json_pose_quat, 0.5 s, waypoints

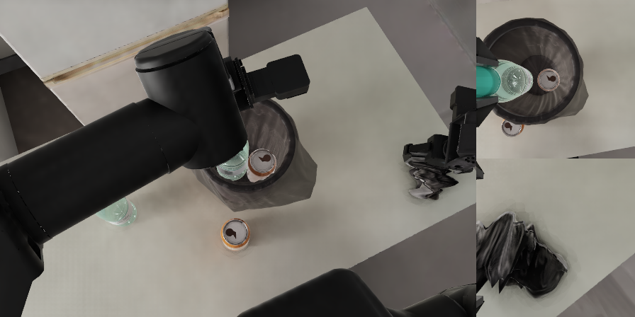R 235 -468 67, 0 0 -100, -59 -81 0, 106. L 377 -33 372, -1 -14 -99, -100 8 0, 32. Camera 157 42 1050, 25 -10 -96, -37 -93 0
{"right": {"position": [0.235, -0.468, 0.067], "rotation": [0.001, -0.951, 0.310, 0.000], "gripper": 0.106}, "left": {"position": [0.377, -0.033, 0.372], "rotation": [0.051, 0.675, -0.735, 0.049], "gripper": 0.032}}

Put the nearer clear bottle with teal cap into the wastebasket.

{"left": {"position": [0.376, -0.034, 0.280], "rotation": [0.053, 0.673, -0.736, 0.048], "gripper": 0.022}}
